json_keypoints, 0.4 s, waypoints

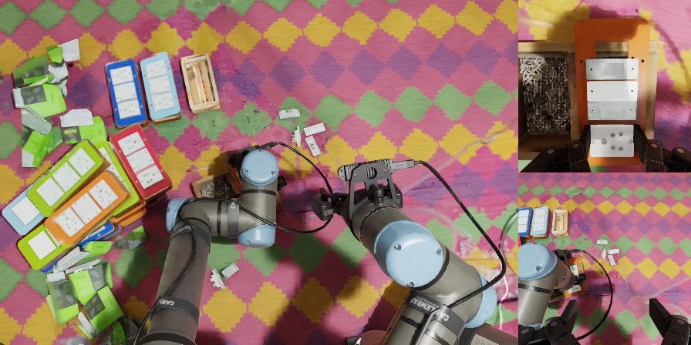R 379 -152 432, 49 0 -87, 0 -100 0, 87. L 456 -1 63, 0 0 -100, 24 -97 0, 54. Camera 228 41 1315, 23 -4 -97, -16 -99 0
{"right": {"points": [320.6, -152.3, 536.5, 379.3, -98.7, 431.7, 379.0, -206.1, 431.7]}, "left": {"points": [456.3, -1.6, 183.0, 465.1, -37.5, 63.0, 447.7, 34.5, 63.0]}}

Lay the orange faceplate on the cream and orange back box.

{"left": {"points": [455.2, -1.3, 231.8, 460.1, -17.9, 111.9, 452.0, 15.2, 111.8]}}
